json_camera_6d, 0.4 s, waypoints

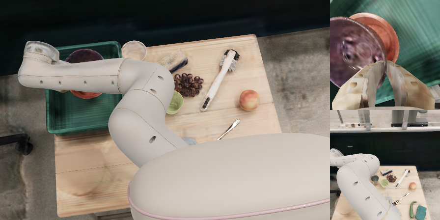R -308 -88 1387, 14 15 98, -47 88 -7, 8. Camera 1362, 0 -39 -92
{"arm": {"position": [-0.308, -0.088, 1.387], "rotation": [0.870, 0.454, -0.190, -0.473, 0.878, -0.070], "gripper": 0.008}}

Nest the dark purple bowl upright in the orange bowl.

{"arm": {"position": [-0.306, -0.080, 1.410], "rotation": [0.863, 0.466, -0.196, -0.486, 0.872, -0.065], "gripper": 0.000}}
